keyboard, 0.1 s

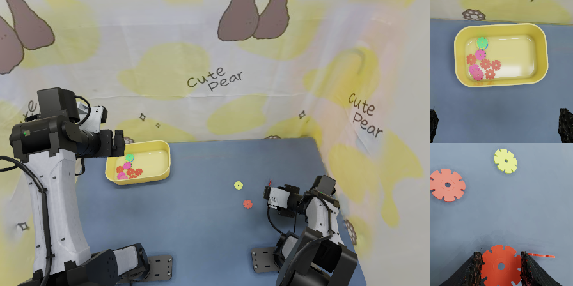R 201 794 303, -52 69 50, 24 -44 87, 31. L -302 529 344, -3 87 48, 100 -1 7, 94. Camera 841, 0 83 56, 100 0 0

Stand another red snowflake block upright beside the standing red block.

R> r3 w3 i1 q1 l4 x4
